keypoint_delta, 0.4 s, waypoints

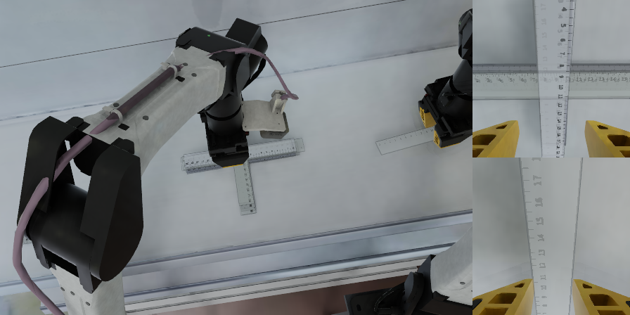R 304 673 325, -2 100 -7, 26 -6 -96, 27. L -62 649 302, -1 100 -2, 14 -2 -99, 47. Camera 717, -7 92 39, 100 8 0

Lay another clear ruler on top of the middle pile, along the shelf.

R460470502491498502517502525 L463482481499500495499500504
